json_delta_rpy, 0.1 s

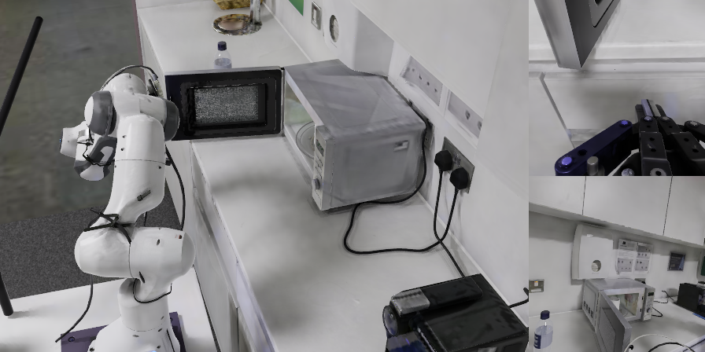R 645 -149 -19, 7 -90 -44, -100 -6 -4, 0. Camera -1075 4 1201, 77 -21 -60, -26 -96 0

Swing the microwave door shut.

{"arm": {"position": {"x": 14.6, "y": 6.8, "z": 16.2}, "rotation": {"roll": 0.2, "pitch": 0.0, "yaw": 0.0}}}
